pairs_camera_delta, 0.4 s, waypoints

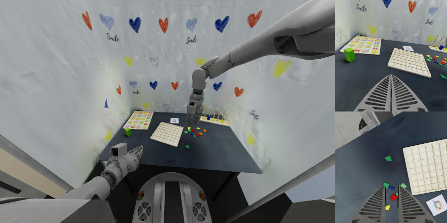R 175 92 665, 1 84 54, -84 -28 47, 30. L -157 217 558, 21 -8 98, 98 -6 -21, 0. Base. Camera 582, 0 -84 -54

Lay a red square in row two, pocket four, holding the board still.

R: position x=+0 y=+0 z=+0 rotation rx=+0.1 ry=-0.2 rz=-0.1 grip=+1 | L: position x=+1 y=-1 z=-1 rotation rx=+0.2 ry=-0.2 rz=+0.1 | base forward=+19 left=+4 turn_left=+0.0
